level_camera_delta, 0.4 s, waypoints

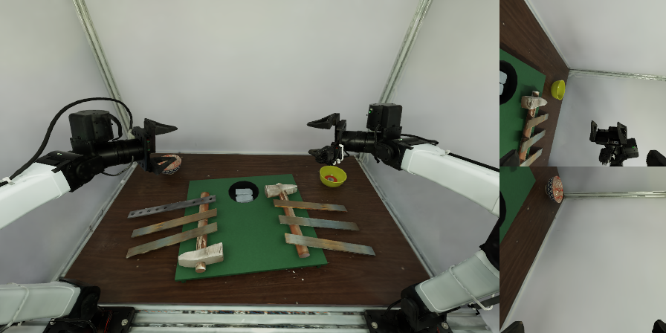R 193 343 556, -84 23 49, -20 -97 11, 86. L -216 338 510, 70 25 67, 18 -97 17, 88. Camera 665, 1 63 77, 100 -1 0

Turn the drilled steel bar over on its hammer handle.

R504493498500502501501 L500500500499501500500
